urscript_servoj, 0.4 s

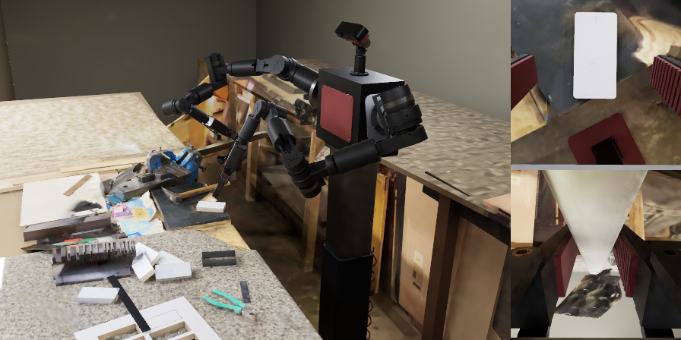R joints -62 26 60 -93 100 133 26, 206 -546 138, -77 -29 -57, 33 -94 3, 28. L joints 16 102 -36 -75 -35 93 -67, 441 -93 94, 37 -24 -90, -45 -89 5, 86. Camera 934 1678 846, -32 -88 -34, -94 34 0
servoj([-1.0771, 0.4459, 1.0387, -1.6176, 1.7487, 2.3248, 0.4508]) # right
rq_move(171) # right
servoj([0.2726, 1.7853, -0.6273, -1.3075, -0.6171, 1.6149, -1.1652]) # left
rq_move(0) # left

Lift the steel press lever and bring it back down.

servoj([-1.2078, 0.2843, 1.0634, -1.7964, 1.7835, 2.0172, 0.4353]) # right
rq_move(255) # right
